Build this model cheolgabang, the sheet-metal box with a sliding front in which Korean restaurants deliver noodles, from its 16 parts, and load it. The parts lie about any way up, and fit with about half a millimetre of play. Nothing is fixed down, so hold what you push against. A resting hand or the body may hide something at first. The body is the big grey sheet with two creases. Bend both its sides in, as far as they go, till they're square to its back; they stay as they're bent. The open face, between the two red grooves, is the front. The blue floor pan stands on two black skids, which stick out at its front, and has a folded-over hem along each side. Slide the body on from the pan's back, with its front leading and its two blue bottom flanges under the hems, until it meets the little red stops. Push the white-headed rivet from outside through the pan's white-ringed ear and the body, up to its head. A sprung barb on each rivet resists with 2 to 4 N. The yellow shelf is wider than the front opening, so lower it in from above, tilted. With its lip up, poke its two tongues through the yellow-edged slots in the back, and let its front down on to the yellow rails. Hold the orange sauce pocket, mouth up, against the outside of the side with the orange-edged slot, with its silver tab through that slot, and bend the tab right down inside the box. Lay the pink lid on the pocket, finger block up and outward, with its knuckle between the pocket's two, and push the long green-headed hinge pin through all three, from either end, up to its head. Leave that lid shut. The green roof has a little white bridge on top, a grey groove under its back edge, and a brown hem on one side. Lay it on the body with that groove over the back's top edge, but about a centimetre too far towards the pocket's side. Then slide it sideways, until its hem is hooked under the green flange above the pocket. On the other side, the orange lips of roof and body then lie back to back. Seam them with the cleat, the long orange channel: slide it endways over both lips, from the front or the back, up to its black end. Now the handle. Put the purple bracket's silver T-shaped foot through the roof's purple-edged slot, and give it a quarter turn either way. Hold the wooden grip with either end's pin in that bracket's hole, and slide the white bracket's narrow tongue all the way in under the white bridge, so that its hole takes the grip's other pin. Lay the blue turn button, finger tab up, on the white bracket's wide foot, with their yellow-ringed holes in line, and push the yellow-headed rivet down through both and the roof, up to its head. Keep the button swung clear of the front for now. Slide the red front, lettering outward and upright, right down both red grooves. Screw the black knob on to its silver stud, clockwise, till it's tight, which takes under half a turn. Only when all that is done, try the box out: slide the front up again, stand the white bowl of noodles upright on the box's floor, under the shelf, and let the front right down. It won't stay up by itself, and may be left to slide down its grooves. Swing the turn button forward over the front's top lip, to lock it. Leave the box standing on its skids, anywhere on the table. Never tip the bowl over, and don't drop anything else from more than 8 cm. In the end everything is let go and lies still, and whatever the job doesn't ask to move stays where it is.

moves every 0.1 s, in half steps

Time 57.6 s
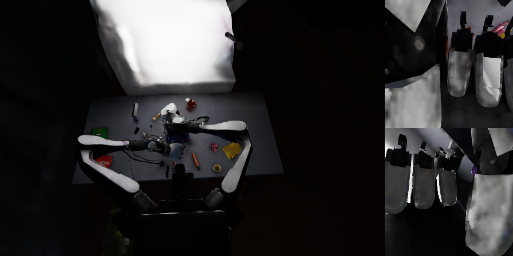C562 R473774408477597488538498408013 L467796376465593508593536488000

R501466504500500500507 L487518477489500506500
R501444504501500502505 L487518477489500506500
R508438504497510512505 L487518477491500504500
R518448501491520522500 L487518477492502506500
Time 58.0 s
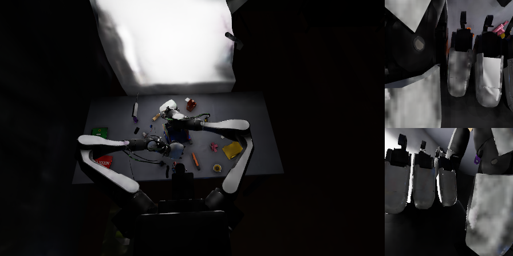C562 R472765407471595487536498407015 L467796376465593508593536488000

R531466501488526524500 L496498485495500504500
R538480501488528524500 L507476492500498500500
R536488501490524523495 L508452484
R531490501490520520495 L511432482
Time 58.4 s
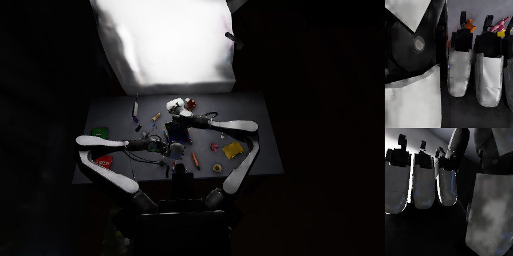C562 R476762406455588485523495403015 L468793373464593504592537489000

R524492502492516516500 L505434484
R522490503492516516487 L490436490501498502500
R521490501493516518487 L476432495497494502500
R522490503493516518494 L472432499496492501500
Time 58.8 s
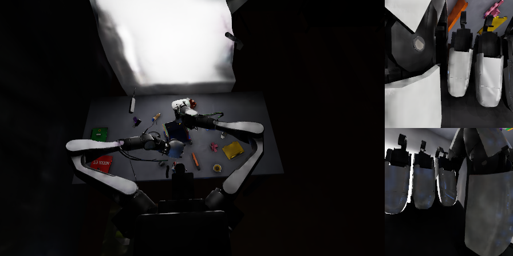C562 R480760404441579485511490401000 L467778370464593504593536490000

R526494501492518519500 L451456495493482500540
R527496499490518520500 L430480488487474503540
R527496499493516513500 L429492489487476503534
R527496499492516516500 L431490485488476501520
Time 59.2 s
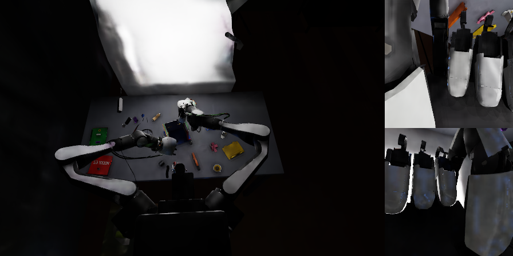C562 R483759404430570487502484401000 L456774368463593491593537500028

R524494499490520520500 L429488479486472501512
R526496501492516516500 L441488485490476500508
R527498502492516516500 L440486480489474498506
R527496499490520520500 L437484473485470497505
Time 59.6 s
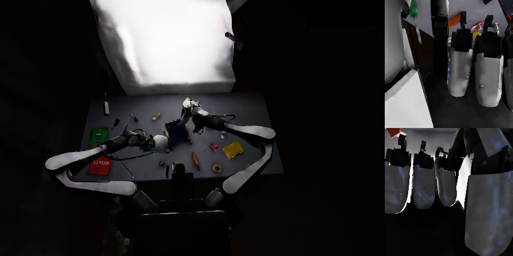C562 R486758402419559491493477403000 L445771364467592478592537512034

R523498500493516513500 L449488476488476497505
R522516503494512509500 L446486476489474496500
R518530501494512512500 L443482465486468495500
R517528499498508507500 L455486474490476497500
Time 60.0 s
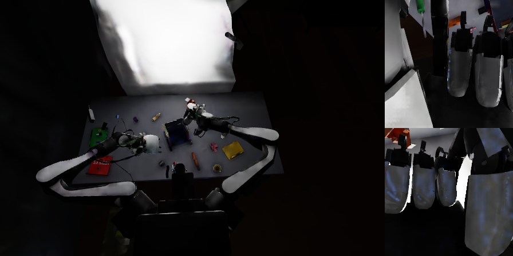C562 R488761401414550496487470405000 L436769359474590464590536526035

R515530506 L457482473491476494500
R504534509 L455478461487470490500
R508532507 L449472453486464488500
R516528505 L451470452486462488500
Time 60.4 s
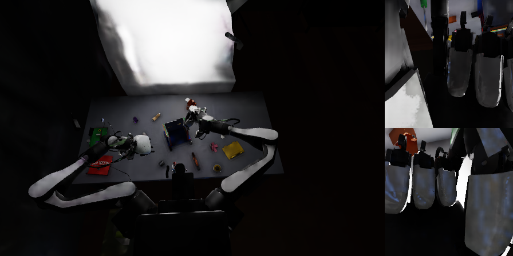C562 R490766402413550497487471405000 L428764352488587453586533539035

R516520501 L458468452487462487500
R516524495 L462468451489462486500
R521530491 L469466453489464483500
R526536491498500494500 L474468452491464479500
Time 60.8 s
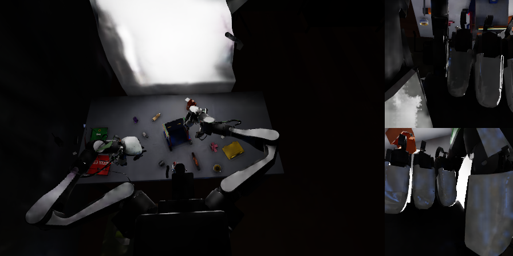C562 R490767402411546498488473405000 L423758343510583445578527556035

R527534492496500491500 L482482473499478488500
R525534493494502489500 L487496487498490497500
R524532492494502489500 L498500497
R523532490494502489500
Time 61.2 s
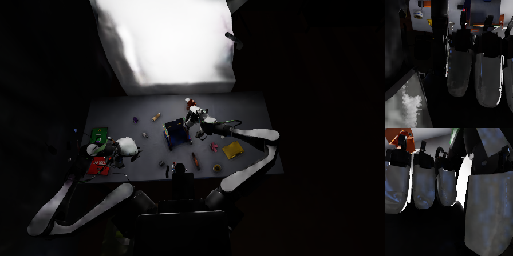C562 R490767402411546497489473404000 L421757340517582446575525561035

R523532490494502489500
R524534492494502489500
R524534492494502489500
R524532492494502489500
R524532492494502489500
R522522496493504488500 L502498529502496496500
R519510498492506483500 L503498560501492492500
R515502503492508483500 L504498578503492490500
R514512505494506489500 L508498580502492489500
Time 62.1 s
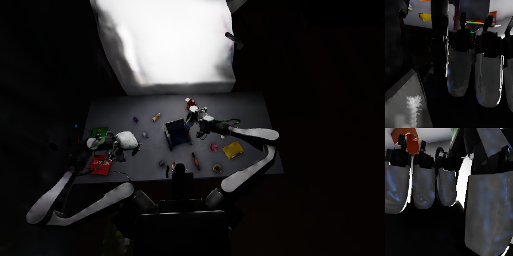C562 R491767401415552496486471405000 L421756349524581446573522565035

R511522504496504495500 L513498580503494488500
R511528504 L514498575503494488500
R516532498498502494500 L513506573502492489500
R521536494497502492500 L511514574502492489500
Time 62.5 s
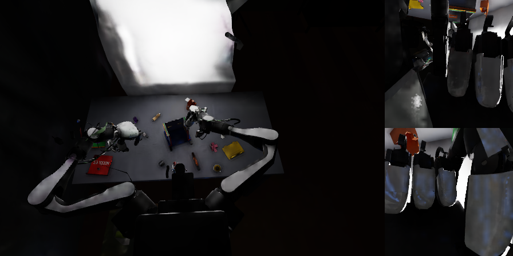C562 R490767402414550497486471405000 L423757364532580449571515569035

R523538490496500491500 L511518570500492490500
R526542488496500491500 L513528566499492488500
R530546487494502489500 L513536566500492487500
R532550486493502488500 L514540557496490488500
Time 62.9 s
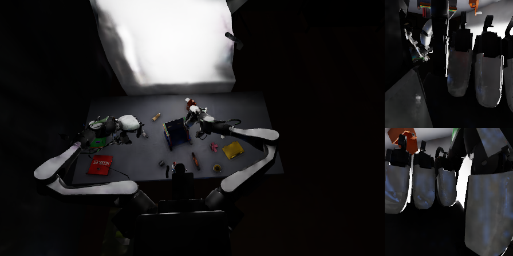C562 R490767402413548497488472405000 L423762376539578452568510572035

R535554483493502488500 L518544554496492488500
R537560482492504486500 L517552555499494488500
R538562481492504483500 L515552549496492488500
R538562481492502483500 L516550548496492488500
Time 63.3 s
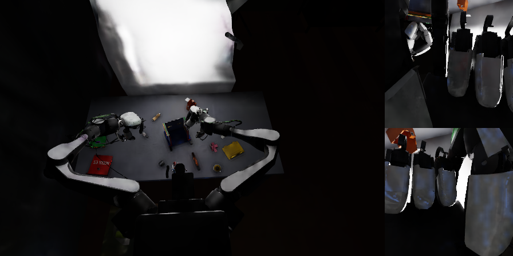C562 R491767402411546498488473404000 L424770386546576454565507576035

R538560481491502482500 L515552549500494490500
R538560481488502481500 L515550546500494490500
R538560481488504481500 L513534527497496492500
R538560481488504481500 L513526523498498494500
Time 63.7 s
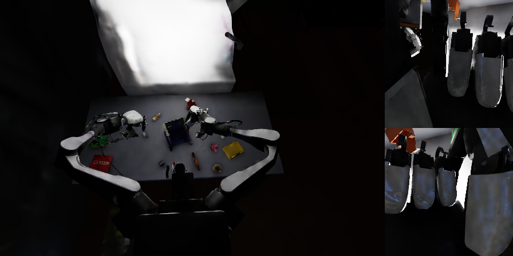C562 R491767402411546498489474404000 L426779394552573456562503578035

R538560481489504483500 L507524525
R538560481489504483500 L504524525500498497500
R538560481488504481500 L505522519500498497500
R538560481490504480500 L507518515
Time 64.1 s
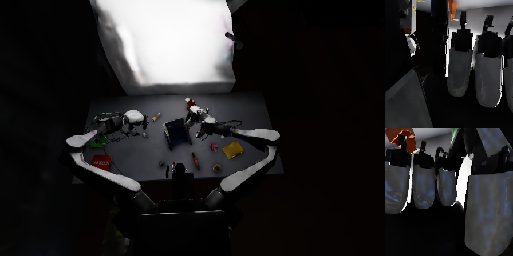C562 R491767402411546498489474404000 L426783398554572457561502579035

R538560481490504480500 L505514514500498497500
R538560481488504481500 L503512513
R538560481488504481500 L501512512500500497500
R538560481490504480500 L501512512
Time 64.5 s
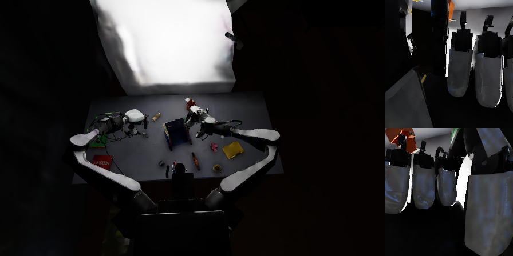C562 R491767402411546498489473404000 L427785401555571457561501580035

R538560481490504480500 L502512509500500497500
R538560481488504481500 L502506506
R538560481488504481500
R538560481490504480500
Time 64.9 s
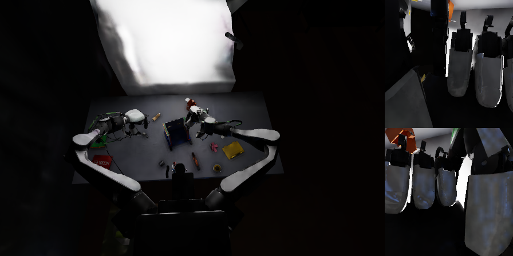C562 R491767402411546498489473404000 L427786402556571457561500580035

R538560481490504480500
R538560481490504480500
R538560481490504480500
R538560481488504481500
R538560481488504481500
R538560481490504480500 L502520499
R538560481490504480500 L502536499
R538560481490504480500 L505540496
R538560481490504480500 L506524498
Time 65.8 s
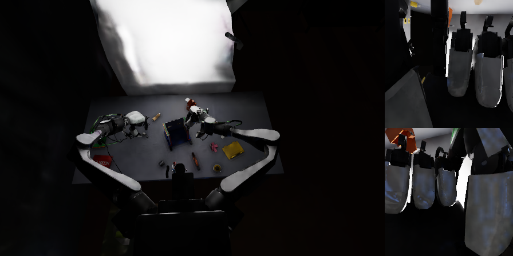C562 R491767402411546498489473404000 L427791402556571457560500580035

R538560481488504481500 L504518499
R538560481488504481500 L503520500
R538560481490504480500 L500522500
R538560481490504480500 L503514498
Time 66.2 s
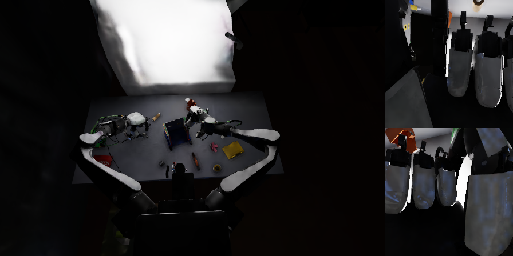C562 R491767402411546498489473404000 L427795402556571457560500580035

R538560481488504481500 L503512498
R538560481488504481500 L500514500
R538560481490504480500 L500518500
R537560482490504480500 L502516499
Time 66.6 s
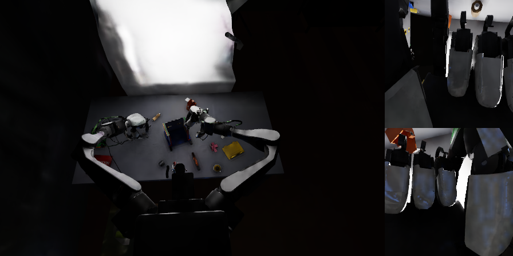C562 R491767402411546498489473404000 L427797402556571457560500580035

R538560481490504480500 L503510500
R538560481490504480500 L503504500
R538560481490504480500
R538560481490504480500
R538560481488504481500
R538560481488504481500
R538560481490504480500
R538560481490504480500
R538560481488504481500 L500504500
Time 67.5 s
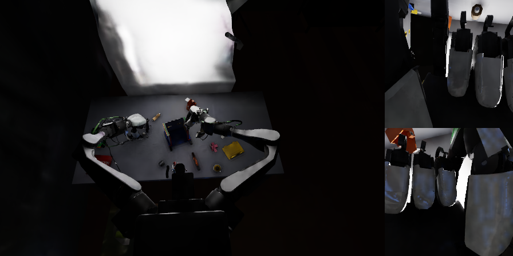C562 R491767402411546498489473404000 L427798402556571457560500580035

R538560481488504481500 L500506500
R538560481490504480500 L499508498
R538560481491504482500 L499508498500500503500
R538560481488504481500 L500508500
